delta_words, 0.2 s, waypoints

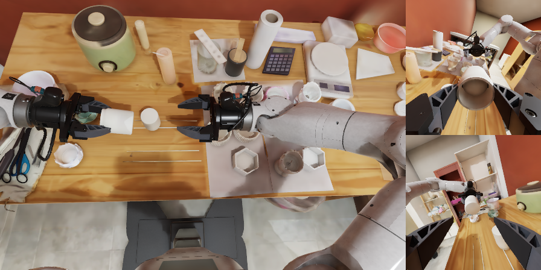R -20 520 235, -100 0 -2, -2 34 94, 80. L -205 519 223, 96 28 3, 11 -29 -95, 59. Camera 721, 6 94 34, 100 -7 0

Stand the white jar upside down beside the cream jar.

R left 12 down 1 near 1 tipaway 0 open 1 L right 43 down 3 away 5 tipnear 2 tipright 13 close 20
